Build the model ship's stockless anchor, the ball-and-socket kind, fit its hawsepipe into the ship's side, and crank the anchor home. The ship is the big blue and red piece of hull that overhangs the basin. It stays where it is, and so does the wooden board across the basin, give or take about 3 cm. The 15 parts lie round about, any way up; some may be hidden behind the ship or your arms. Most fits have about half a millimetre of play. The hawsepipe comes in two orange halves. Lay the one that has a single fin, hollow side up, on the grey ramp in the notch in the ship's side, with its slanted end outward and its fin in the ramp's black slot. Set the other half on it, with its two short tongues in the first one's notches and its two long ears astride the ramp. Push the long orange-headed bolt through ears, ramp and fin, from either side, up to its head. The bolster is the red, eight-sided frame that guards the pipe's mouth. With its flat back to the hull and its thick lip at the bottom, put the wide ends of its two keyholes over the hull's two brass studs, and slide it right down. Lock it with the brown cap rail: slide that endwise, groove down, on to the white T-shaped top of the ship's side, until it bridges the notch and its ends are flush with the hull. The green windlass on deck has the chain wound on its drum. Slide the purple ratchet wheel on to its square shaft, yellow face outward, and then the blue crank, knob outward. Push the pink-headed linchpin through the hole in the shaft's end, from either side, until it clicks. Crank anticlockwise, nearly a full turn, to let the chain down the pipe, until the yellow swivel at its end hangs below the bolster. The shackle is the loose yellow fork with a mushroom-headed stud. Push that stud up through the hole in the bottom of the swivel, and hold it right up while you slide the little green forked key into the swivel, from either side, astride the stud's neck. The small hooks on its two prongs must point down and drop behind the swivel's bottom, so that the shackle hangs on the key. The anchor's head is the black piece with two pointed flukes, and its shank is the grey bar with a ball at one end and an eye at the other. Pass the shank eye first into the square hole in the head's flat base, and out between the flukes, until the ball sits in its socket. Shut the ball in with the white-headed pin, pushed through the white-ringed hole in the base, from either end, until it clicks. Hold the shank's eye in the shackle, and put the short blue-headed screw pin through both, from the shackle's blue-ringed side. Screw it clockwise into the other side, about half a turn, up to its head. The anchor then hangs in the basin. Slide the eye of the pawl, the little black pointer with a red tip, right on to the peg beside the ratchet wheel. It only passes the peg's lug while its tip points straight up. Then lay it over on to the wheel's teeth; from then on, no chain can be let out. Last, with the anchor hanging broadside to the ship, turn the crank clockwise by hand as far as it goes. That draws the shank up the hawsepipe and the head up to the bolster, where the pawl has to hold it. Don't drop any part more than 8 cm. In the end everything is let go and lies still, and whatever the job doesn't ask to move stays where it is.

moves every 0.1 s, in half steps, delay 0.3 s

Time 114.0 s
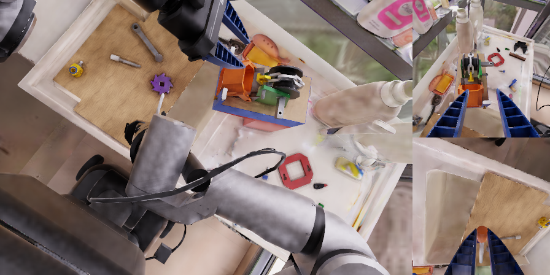C580 R490658271488596524404482523016e552572219 L531595297577559475477489403043e429596310

R559466473502498496490
R560466475502498496490
R562466474500500494490
R564468477500500494490
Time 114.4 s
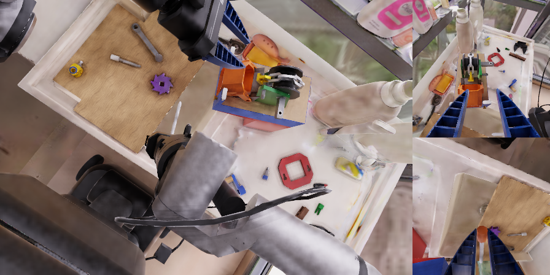C580 R502651265489597523403484521016e558568205 L531595297577559475477489403043e429596310

R564470482500498494490
R566470485502500493490
R570476493501500492490
R572480501499500490490
